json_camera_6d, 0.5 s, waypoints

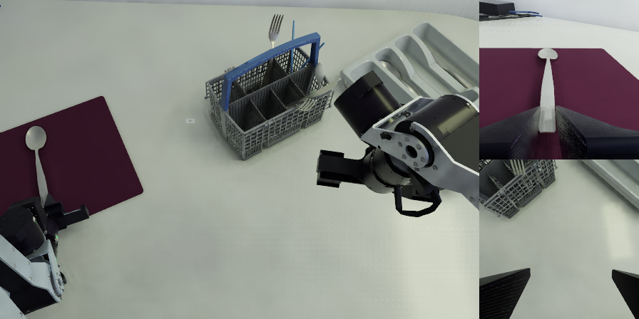R 188 35 650, 3 22 97, 99 14 -7, 88. L -384 81 856, -31 -50 81, 94 -31 17, 15. Camera 833, 2 -46 -89
{"right": {"position": [0.188, 0.035, 0.650], "rotation": [0.154, -0.964, 0.216, 0.988, 0.142, -0.067], "gripper": 0.088}, "left": {"position": [-0.384, 0.081, 0.856], "rotation": [-0.164, -0.811, -0.562, 0.936, -0.307, 0.170], "gripper": 0.015}}

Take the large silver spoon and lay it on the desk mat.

{"right": {"position": [0.188, 0.035, 0.650], "rotation": [0.154, -0.964, 0.216, 0.988, 0.142, -0.067], "gripper": 0.088}, "left": {"position": [-0.384, 0.083, 0.856], "rotation": [-0.170, -0.814, -0.555, 0.934, -0.313, 0.172], "gripper": 0.045}}
